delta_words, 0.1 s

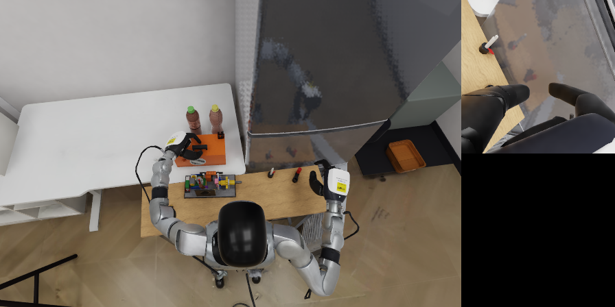R 326 900 404, -40 52 76, 33 -69 65, 24, tips -19 103 186, -19 141 195, -18 101 111, -37 101 107, -57 105 101. L -148 989 554, 78 60 19, -14 -12 98, 36, tips 10 94 192, 12 147 196, 12 102 112, 31 108 109, 50 113 101. Camera 1120, -1 89 46, 100 1 0

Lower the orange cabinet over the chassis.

R tipaway 0 open 3t500501500i500499500m500500500r500500500 L right 1 down 3 tipaway 0 close 4t500500500i500500500m500500500
